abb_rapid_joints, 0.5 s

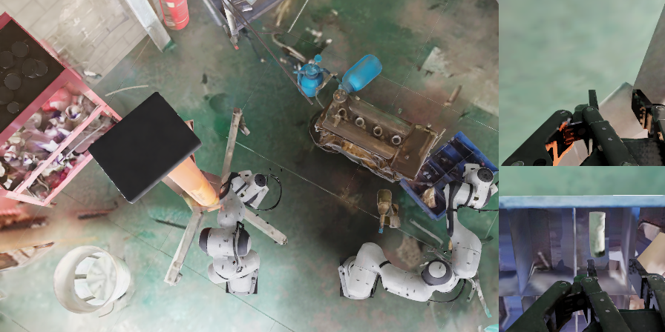R joints -110 63 83 -98 -64 101 -59, 411 -804 178, -1 0 -100, -65 76 1, 37. L joints 21 3 -27 -150 45 137 -105, 390 345 84, -6 47 -88, -84 45 30, 39. Camera 1 7 2567, 21 10 -97, 2 -99 -10
T_ROB_R: MoveAbsJ [-110.3,62.6,82.6,-98.5,-63.8,100.5,-58.6], vmax, fine, tool0;
T_ROB_R: g_MoveTo 37.3;
T_ROB_L: MoveAbsJ [21.0,3.3,-26.9,-150.3,45.3,136.7,-104.5], vmax, fine, tool0;
T_ROB_L: g_MoveTo 39.5;

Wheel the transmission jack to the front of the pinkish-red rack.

T_ROB_R: g_MoveTo 37.0;
T_ROB_L: MoveAbsJ [21.7,0.5,-26.5,-154.4,43.6,136.8,-102.0], vmax, fine, tool0;
T_ROB_L: g_MoveTo 40.4;
